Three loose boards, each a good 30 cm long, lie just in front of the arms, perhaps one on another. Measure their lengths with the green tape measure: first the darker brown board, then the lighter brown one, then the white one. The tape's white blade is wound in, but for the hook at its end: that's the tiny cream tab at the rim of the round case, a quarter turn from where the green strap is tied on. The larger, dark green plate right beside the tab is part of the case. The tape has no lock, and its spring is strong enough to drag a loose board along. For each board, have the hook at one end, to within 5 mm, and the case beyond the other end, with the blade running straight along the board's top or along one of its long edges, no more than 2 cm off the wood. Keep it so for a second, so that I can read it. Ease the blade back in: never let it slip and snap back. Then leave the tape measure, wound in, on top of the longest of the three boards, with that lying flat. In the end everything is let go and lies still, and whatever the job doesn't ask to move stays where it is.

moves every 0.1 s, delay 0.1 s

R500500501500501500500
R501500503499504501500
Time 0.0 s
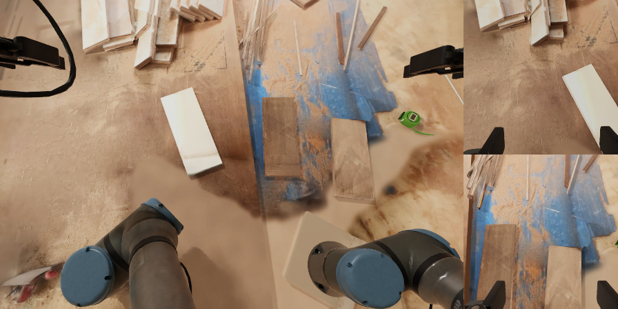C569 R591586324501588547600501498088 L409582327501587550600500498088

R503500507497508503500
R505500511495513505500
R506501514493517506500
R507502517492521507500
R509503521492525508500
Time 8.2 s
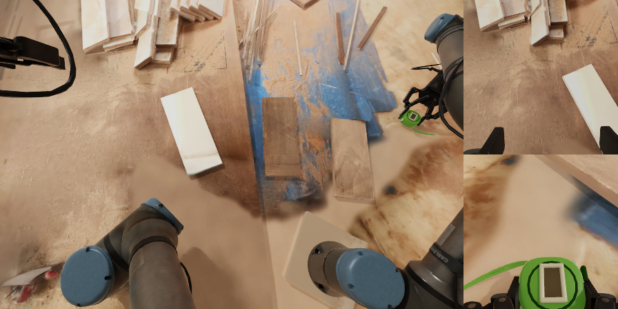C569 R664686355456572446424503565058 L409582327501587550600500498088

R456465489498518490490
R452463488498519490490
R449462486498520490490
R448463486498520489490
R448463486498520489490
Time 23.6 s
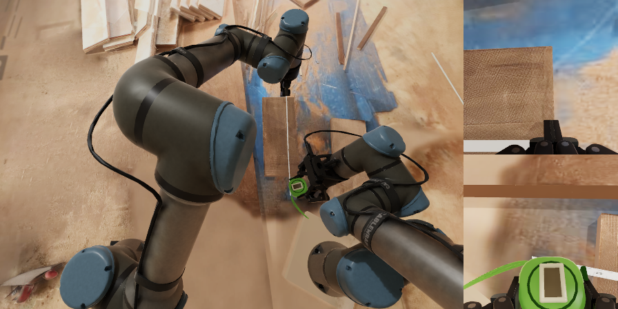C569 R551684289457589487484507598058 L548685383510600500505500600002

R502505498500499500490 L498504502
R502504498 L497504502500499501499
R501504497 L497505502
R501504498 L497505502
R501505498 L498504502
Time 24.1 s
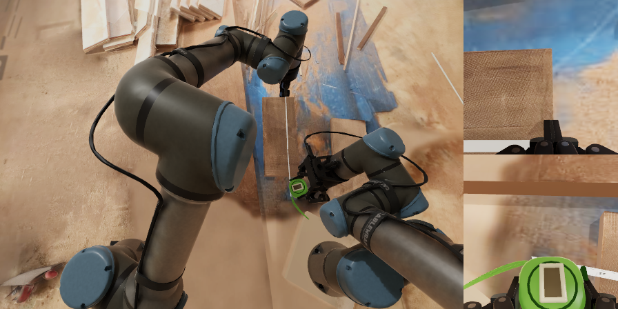C569 R551685289457589487483506598058 L548687383509600500505500600002

R502505498499499500490 L498503502
R502505497 L498504502500499501499
R502504497 L497504502
R501503498 L497505502
R501504498 L498504502
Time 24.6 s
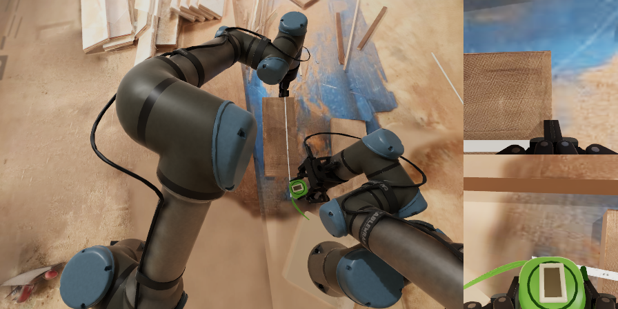C569 R552686289457589486482506598058 L547687384508600500504500600001

R501504498499500501490 L498505502500499501499
R501504498 L498504502
R501502498 L498502502
R501502498
R501501498
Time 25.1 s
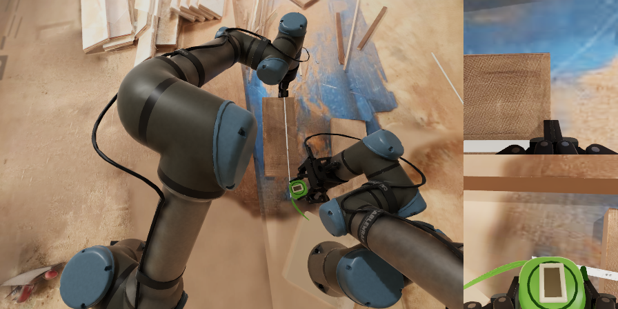C569 R552687288456589486482507598058 L547688384508600500503500600002

hold
hold
hold
hold
hold
hold
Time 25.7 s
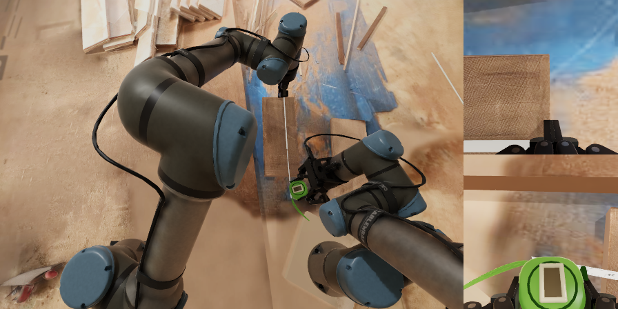C569 R552687288456589486482507598058 L546689384507600500503500600002

hold
hold
hold
hold
hold
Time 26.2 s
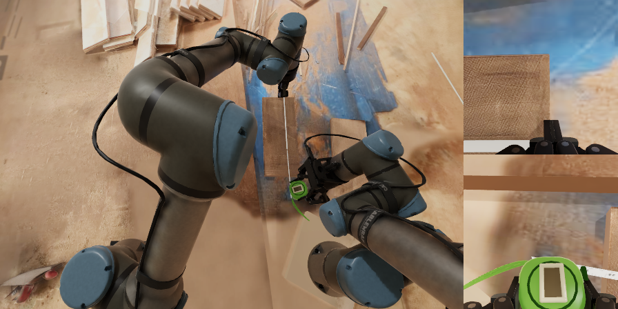C569 R552687288456589486482507598058 L546689384507600500503500600002

hold
hold
hold
hold
R507495497 L508495496
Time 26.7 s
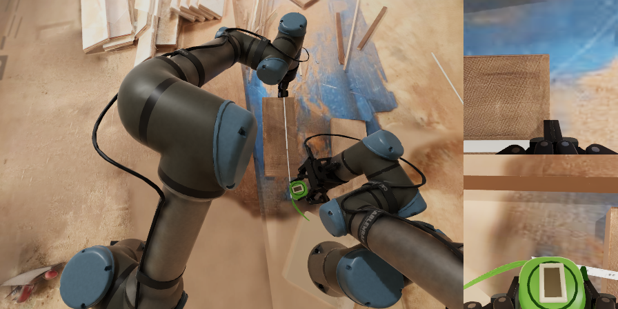C569 R552687288456589486482507598058 L546689384507600500503500600002

R513490495 L516489492
R524480491501501499490 L529480486500501500499
R528475489 L535475483
R526479491501502499490 L531478485
R517488494 L522485489501501499499
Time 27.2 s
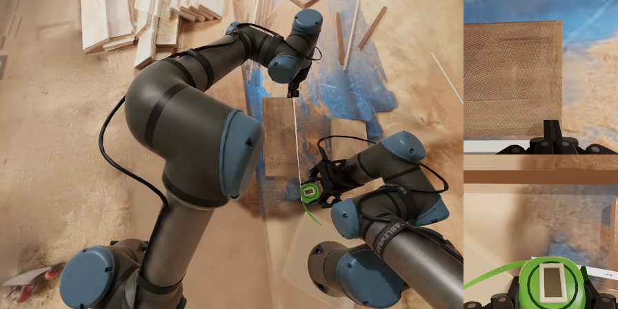C569 R561681284457589486483507598058 L556683380507600499504501600002

R512494496 L515491493
R512494496 L515491493
R513493497 L516491493
R513494497501501500490 L515493492500501500499
R512493496 L516493492
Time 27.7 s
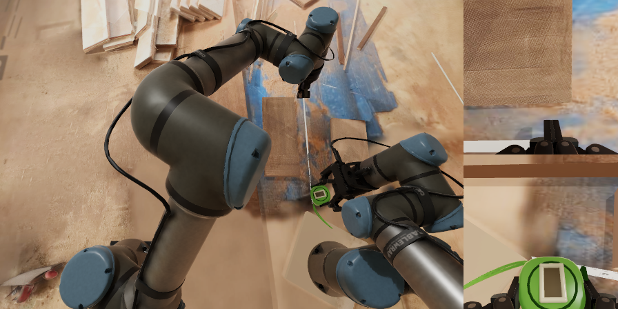C569 R567678282457589486484507598058 L563679376508600500505500600002

R512497496 L515497492
R513499496 L516500492
R514502496500501499490 L516503492
R513503496 L516503492500501500499
R513503496 L516503492
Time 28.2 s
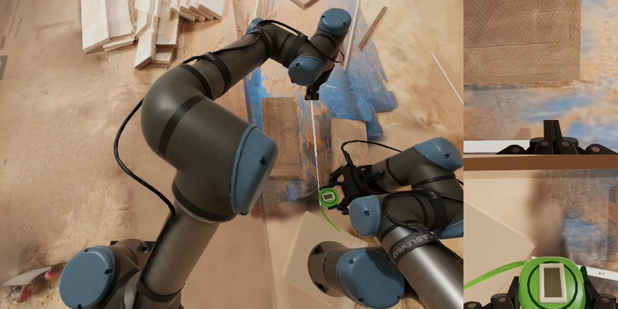C569 R572677279457589488486507599058 L569678373508600500505500600002

R513503496501501500490 L516503492
R514503495 L516503492
R513503495 L515503492500501500499
R513503495 L515503492
R513503496500501499490 L516503492
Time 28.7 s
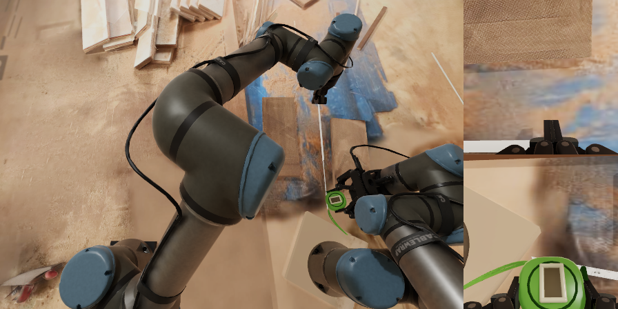C569 R578678277457589489487506599058 L576679370508600500507500600002

R514503496 L516503492500501500499
R514503496 L516503492
R514503496 L516503492
R513503496500501500490 L516503492
R513503496 L516503492500501500499
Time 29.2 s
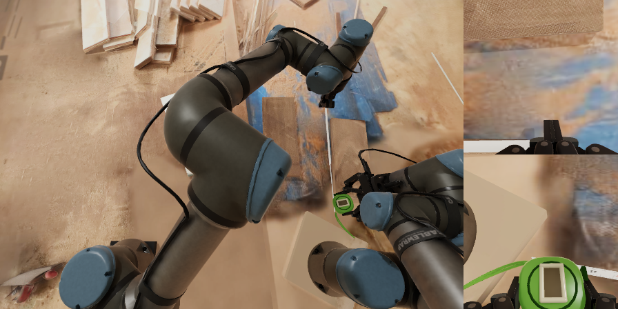C569 R584679275457590489488506599058 L583680367508600500508500600002

R513503496 L516503492
R514503496 L516503493
R514503496500501499490 L516504493
R513504496 L515504493500501500499
R512504496 L515504492
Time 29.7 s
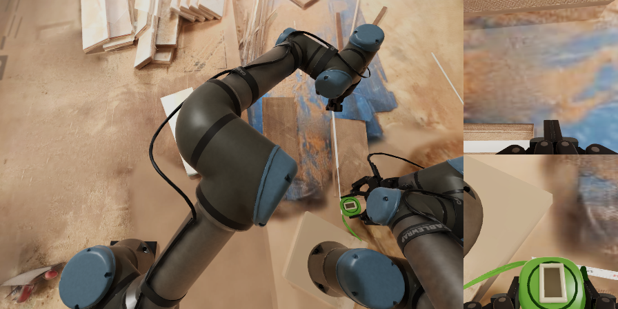C569 R590681273457590490490506599058 L590682365508600500509500600002

R511504497 L513504493
R511503498500501500490 L512503494
R510503498 L511503495500501500499
R509503498 L510502495
R508502498 L509503495
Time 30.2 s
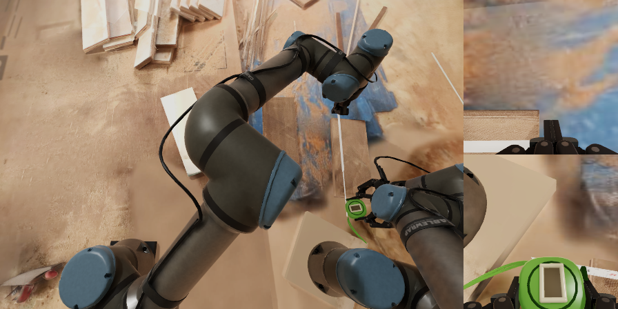C569 R594682272457590491491506599058 L595683362508600500510499600001

R507502499 L508502495
R507502499 L508502496
R505502499 L506501496
R504502499500501499490 L505502497
R504502499 L505503497
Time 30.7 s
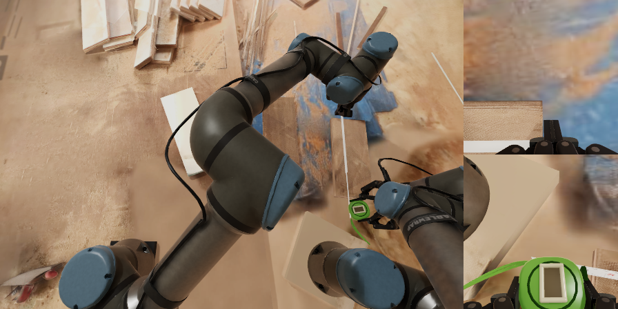C569 R597683271457590491491506599058 L598684361508600500510499599002

R504503499 L505504497
R504503499 L505503497
R503503500 L504503497
R503503499 L504502498500501499499
R503503499 L503502498
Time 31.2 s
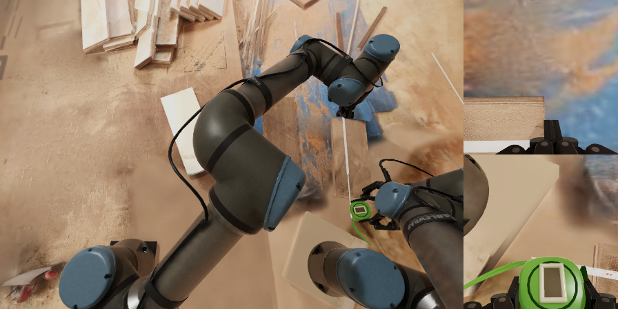C569 R598684271458590492492506600058 L600685360508600500510499599001

R503502499 L503502498
R503502499 L503501498
R502502499 L503502498
R502502500 L504502498
R502502500 L503502498
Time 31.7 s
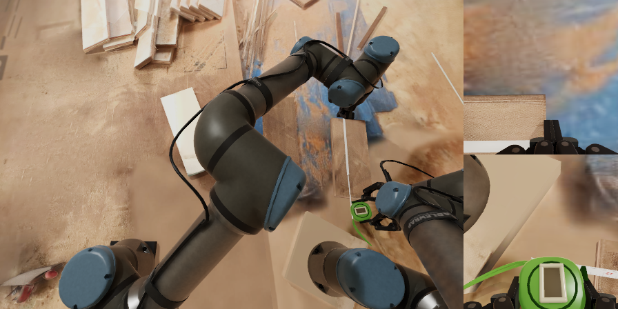C569 R599685270458590492492506600058 L600686360509600500511499599001

R503503499 L504501498
R503502499 L503502497
R503502499 L504502497
R502502500 L503502497
R502502500 L503502498
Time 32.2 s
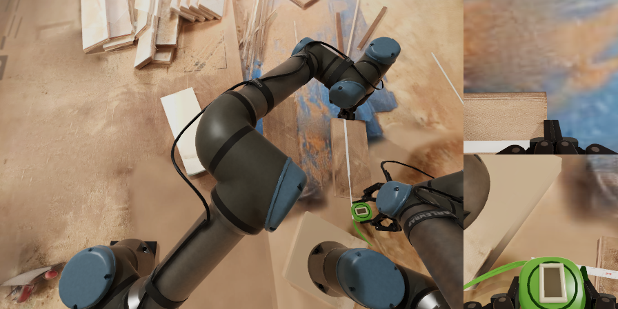C569 R600686270458590492492506600058 L602687360509600500511499599001

R502502500 L502501498
L502501498
L501501498
hold
hold
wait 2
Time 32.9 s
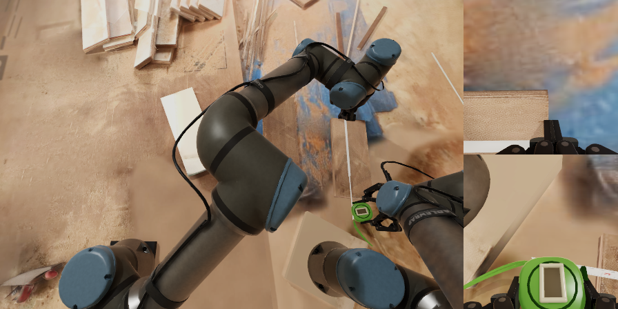C569 R600686270458590491492506600058 L602687359509600500511499599001

hold
hold
hold
hold
hold
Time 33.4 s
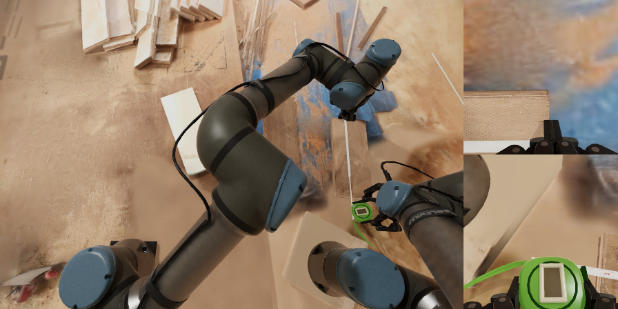C569 R600686270458590491492506600058 L602687359509600500511499599001

hold
hold
hold
hold
hold
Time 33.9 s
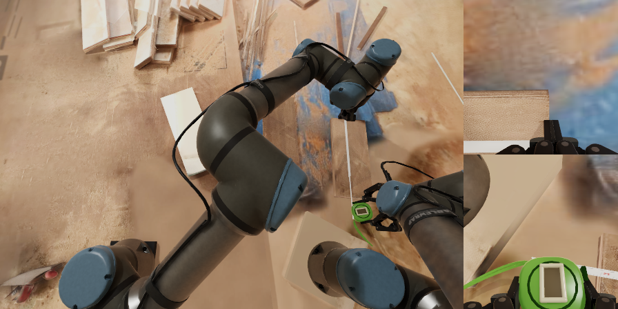C569 R600686270458590491492506600058 L602687359509600500511499599001

R494494502 L492494502
R488489503 L483488503500499501499
R477478505500498501490 L467477507500497501499
R471473506500496501490 L459470510500496500499
R464466508500495501490 L449464512500495500499
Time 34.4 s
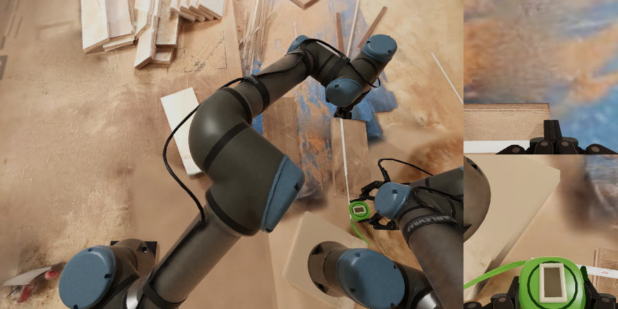C569 R595682271457590490491506599058 L595683360508600499509500600001

R461464509501495500490 L446461513500495500499
R459462510501495500490 L443459513501494500499
R459463509501495500490 L443459513501494500499
R460463509500495501490 L443460513501495500499
R460463509500495501490 L443460513500495500499
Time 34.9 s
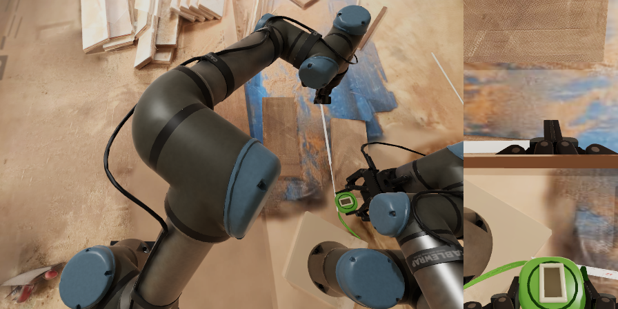C569 R578666275458590487483506598058 L571667365508600500501500600001

R460462509500495501490 L442460512500495500499
R459462509501495501490 L442460511500494500499
R459462509501495501490 L442460511500495500499
R459463509500494501490 L442461511500495500499
R464467508500495501490 L447465510500495500499
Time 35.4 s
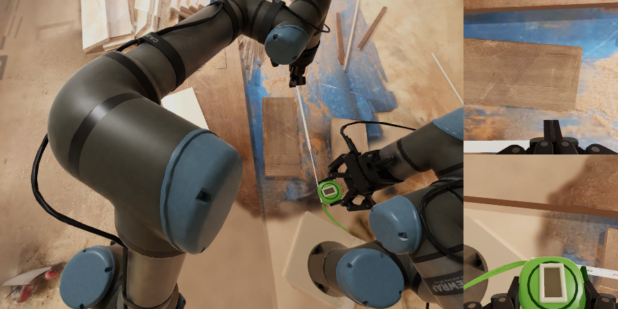C569 R560649279458589484475505597058 L545651370507600500493500600002

R468471507500496501490 L454469509501495500499
R477482505 L467480507500497500499
R483489503500498500490 L476487505
R489496502 L483494503500499500499
R489495502500498500490 L483493503
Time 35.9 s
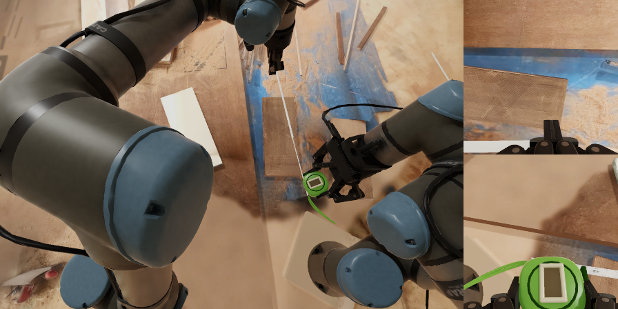C569 R549640282458589482470505595058 L529641373507600500488501599002

R489495503 L483493503501498500499
R488495502500498500490 L483493504
R489496502 L485494503
R490500502 L485498504500499500499
R490504503500499501490 L485502503
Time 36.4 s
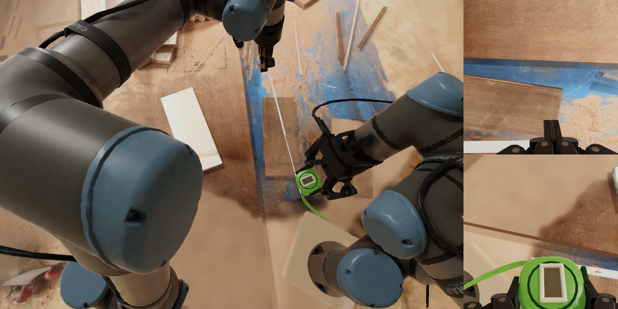C569 R544638283459589481468505595058 L522639374507600501486500599001

R489507502 L484505503500498500499
R489508501499498501490 L484505503
R489507501 L484504503500498500499
R490507502 L484504503
R489508502500499500490 L484504503500498500499
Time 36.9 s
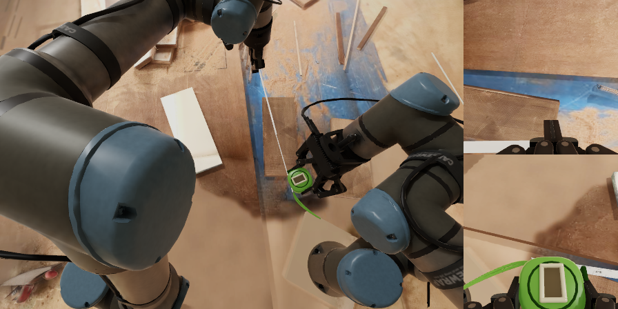C569 R539640284458589480466505594058 L515642375507600500483501599001

R490508502 L484505504
R490508502500498500490 L485505504
R490508501 L485505503501499500499
R490509501 L485505503
R489509501499499500490 L484505503501498500499
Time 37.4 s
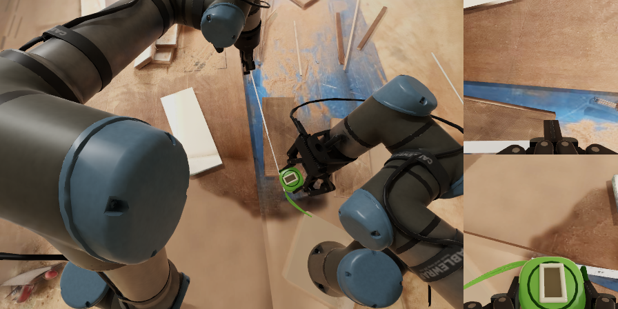C569 R535643285459589480465505593058 L509645376507600501482501598001

R490508502 L484506504
R490508502500498500490 L484506503500498500499
R490508502 L484505504
R490509502 L484505503
R490509501499499500490 L485505503500499500499
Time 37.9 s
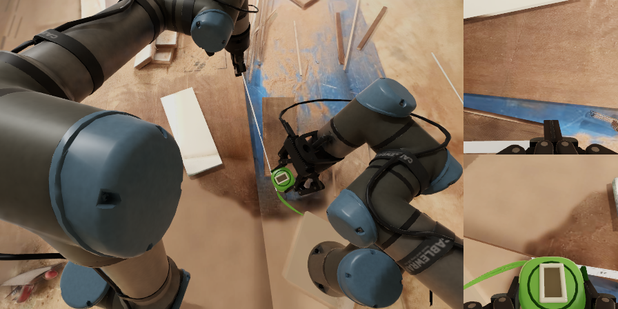C569 R530647286459589479463504593058 L502649377507600501479501598001

R490508501 L485506503
R490508501499498500490 L485505503501498500499
R489508502 L484506503
R490509502 L484505503501498500499
R489509501500499500490 L484506504
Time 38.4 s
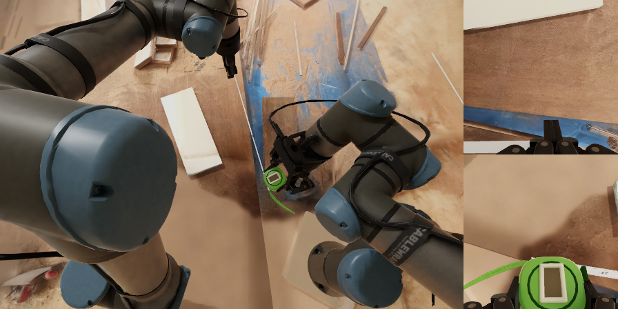C569 R525650288459589478461505592058 L496652378507600501477500597001

R490509501 L484506503500498500499
R490508501500498500490 L485506503
R491508502 L484506503
R490508502 L485505504500499500499
R490508502500499500490 L484505503
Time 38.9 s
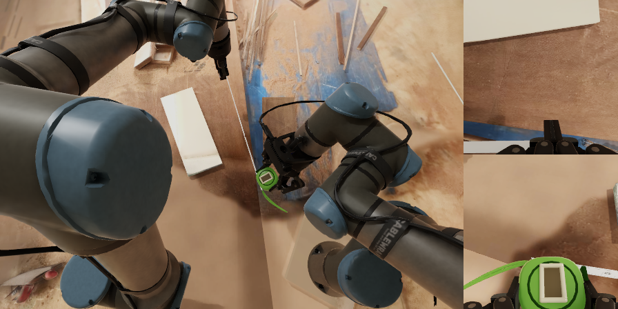C569 R521654289460589477459505591058 L489656379507600501476501597001

R490509501500498500490 L485505503500498500499
R490509501 L484507503
R490509501499498500490 L485506504
R490508502 L485507503500499500499
R490508502 L485508502
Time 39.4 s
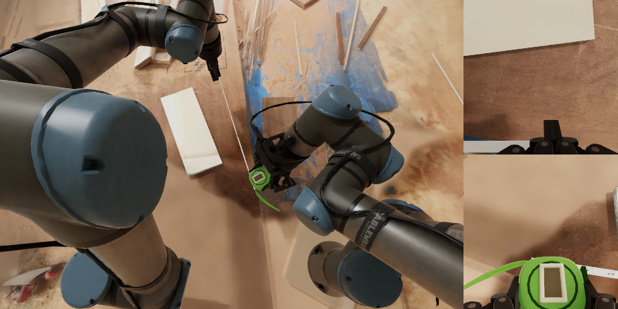C569 R516657290460589476457505590058 L483659381507600501474501596001

R489507502500499501490 L485508502500498501499
R489507502 L484508503
R490508501500498501490 L484507503
R490508501 L484508503500499500499
R490508501 L485508503
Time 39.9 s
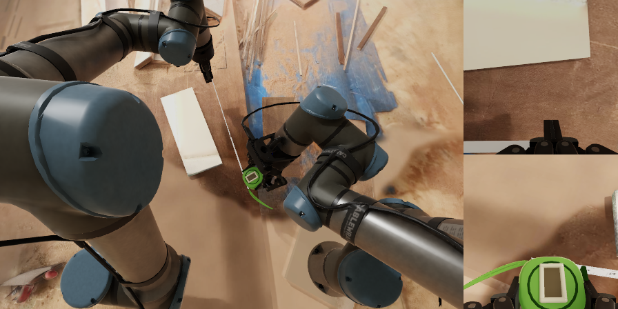C569 R512661291460588476456505590058 L476662382506600501472501596002

R490508501500499500490 L485508503500498500499
R489508502 L484508503
R490508502500498500490 L484507503
R490508502 L484508503500499500499
R490508502 L485507503
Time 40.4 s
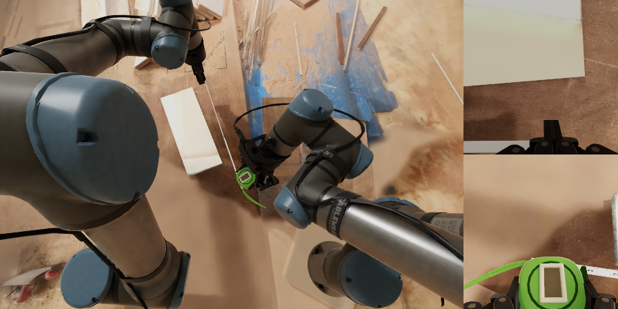C569 R507664292460588475454504589058 L470666383506600501470501595002

R489508502499499500490 L485508503500498500499
R489507502 L485508503
R489507502499498500490 L485508502
R489507502 L484508502500499500499
R489508502 L484508503
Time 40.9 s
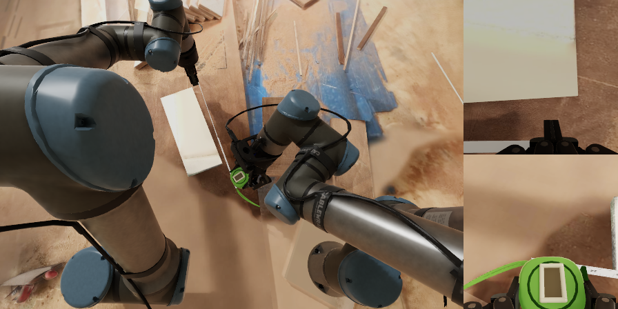C569 R503668293461588474452505588058 L463669384506600501468500595001

R490507501500499501490 L485508503500498500499
R490507502 L485508503
R490508502500498500490 L485508502
R489508502 L485509503500499500499
R490508501 L486508502
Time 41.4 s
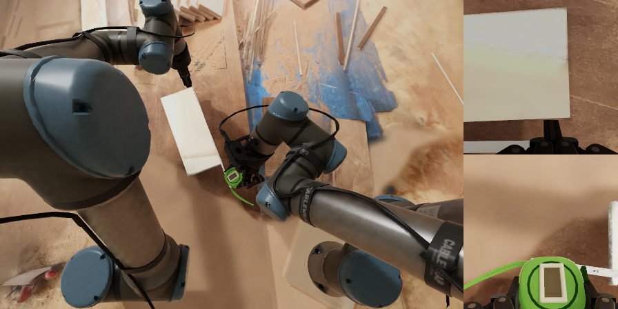C569 R499671294461588473451505587058 L457673385506600502466500594002

R491507502500499501490 L487508503500498500499
R492507502 L487507502
R492506502 L489506502
R493505501 L490505501
R493505500 L491505502
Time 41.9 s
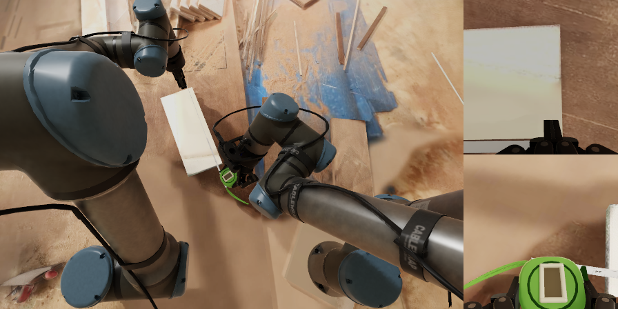C569 R495675295461588473450504586058 L452676386506600502465500594002

R494505500500499500490 L491505502500499500499
R495504500 L493504502
R496503501 L494504501
R497503500 L495504501
R497504501 L495504501
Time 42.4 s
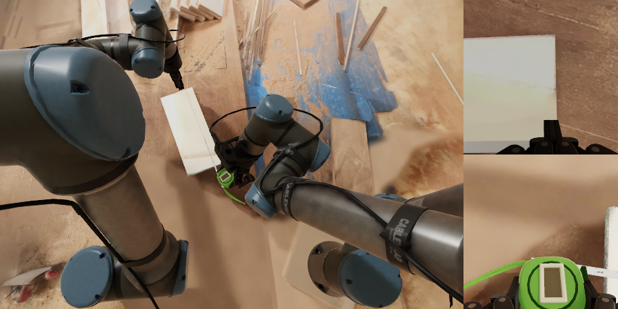C569 R493677296461588472449504586058 L449678386506600502464501593002

R497504500 L495504501
R498504500 L496504500
R498503500 L496503500
R498503500 L497502501
R498503500500499500490 L496502501
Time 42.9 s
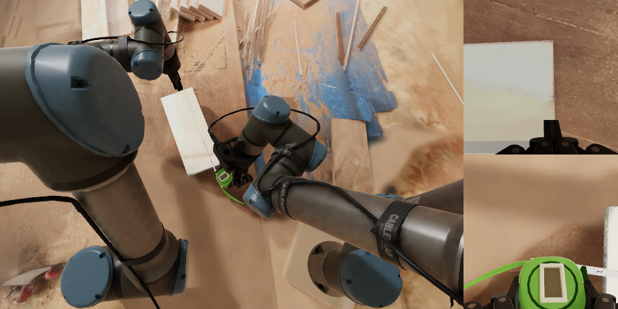C569 R492678296461588472449504586058 L447680386506600502464501593002

R498502500 L497503501500499500499
R498502500 L497502501
R498502499 L497502501
R498502499 L497502501
R498502500 L497502501
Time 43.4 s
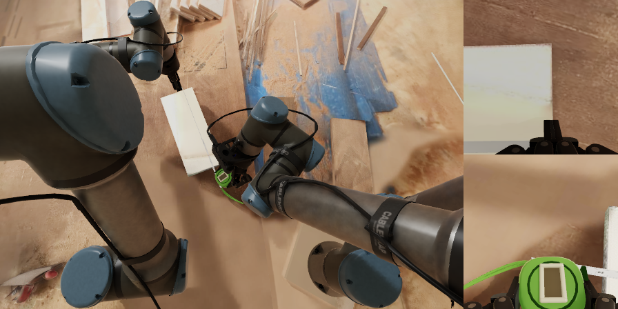C569 R491679296461588472448504585058 L447681387506600502463501593002

R499502500 L497502500
R499502500 L497502500
R499502500 L497502500
R498502500 L497502501
R498502500 L497502501
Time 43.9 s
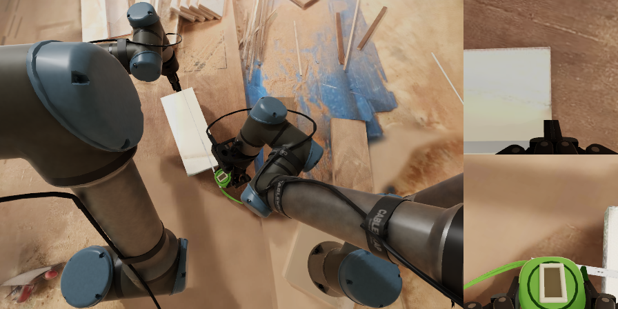C569 R490680297461588472448504585058 L446682387506600502463501593002

R499501499 L497502501
L498501501
hold
hold
hold
hold
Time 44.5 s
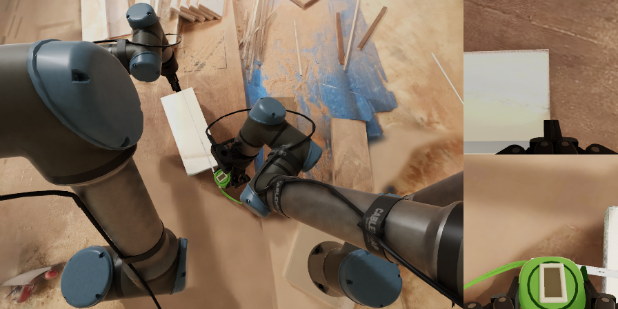C569 R490681296461588472448504585058 L445682387506600502463501593002

hold
hold
hold
hold
hold
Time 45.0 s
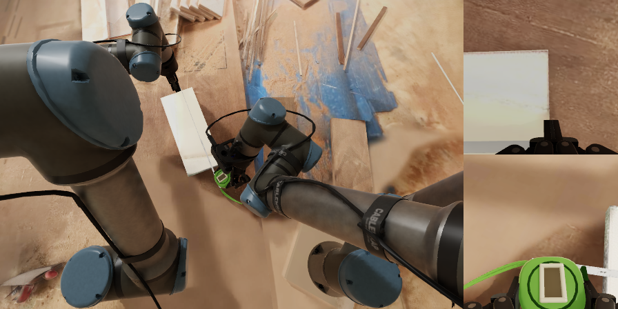C569 R490681296461588472448505585058 L445682387506600502463501593002

hold
hold
hold
hold
hold
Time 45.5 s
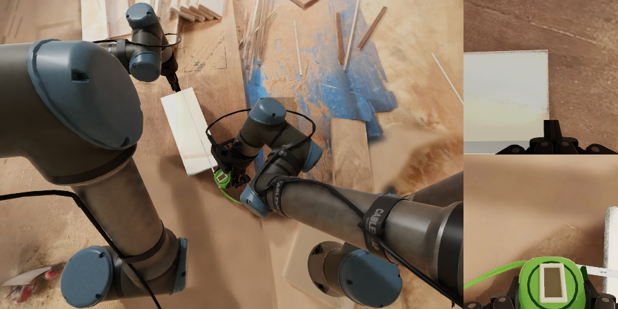C569 R490681296461588472448504585058 L445682387506600502463501593002

R493495506499500501490 L503494492
R486490512498500503490 L506488484500502501499
R484488515498500503490 L507486480
R488493512498500503490 L506489483500503501499
R489495511 L504492485
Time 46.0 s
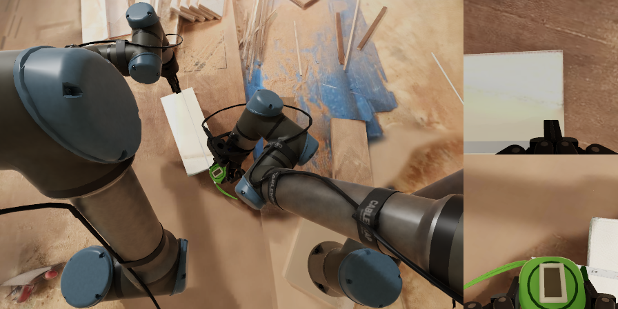C569 R486677300459586470448504585058 L446679382505600502465500594001

R489495511498500502490 L505491485500503500499
R489495511498501502490 L505491485
R490495511498501503490 L505491485500503500499
R490496511 L505492485
R490498512499500502490 L505495484499503501499
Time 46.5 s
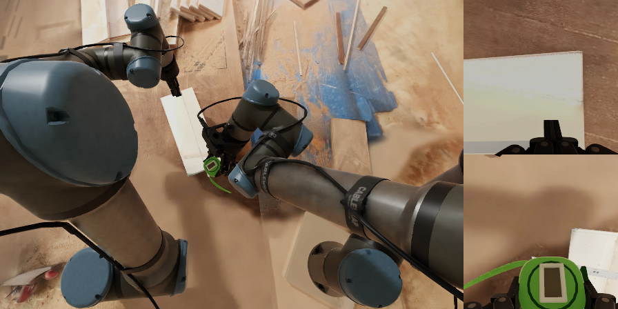C569 R481674304455584469448504586058 L448675376505600501468500595001

R490502512498500502490 L504498483
R489504513498500503490 L504501483500503501499
R489504513498500503490 L503501483
R489504513 L504501484500503500499
R489504513499501502490 L503500483
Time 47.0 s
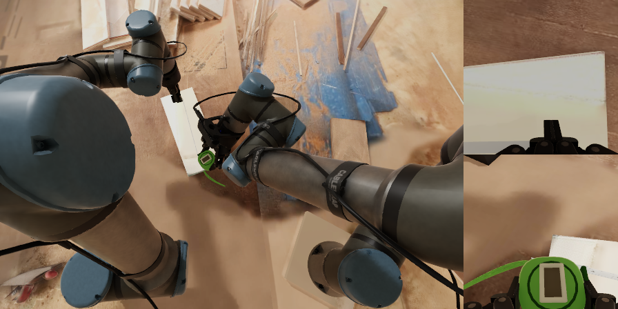C569 R476674310451581467448504585058 L449675369504600501471500596001

R489504513499501502490 L504500483500503501499
R490504513499501503490 L504500483
R490504514499500503490 L503501484500503501499
R491505514499500503490 L502501483
R491505515499500503490 L502501482500503500499
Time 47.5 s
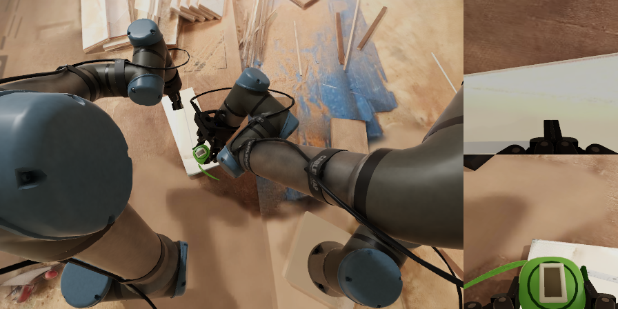C569 R471675315448578467449503586058 L451676362503600500474501597001

R491505514499501503490 L502501482
R491504515499501502490 L502501483500503501499
R491504514498501502490 L502501483
R491504515498500502490 L502501483500503501499
R491505514499500503490 L501501483
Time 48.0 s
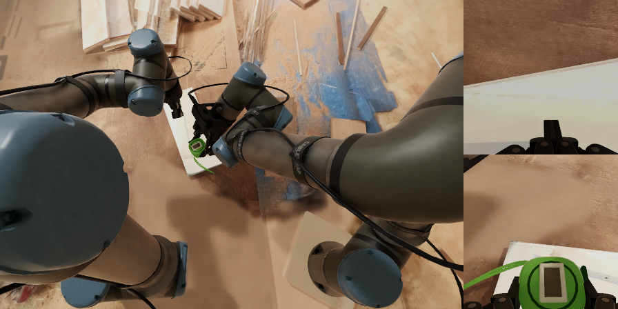C569 R467676322444576466449502586058 L451676355503600500478501597002

R492506514 L501502483500503500499
R493506514500500502490 L501502483
R494506515 L502503483
R495506516499500502490 L501503483500501500499
R495507515 L501504483500502501499
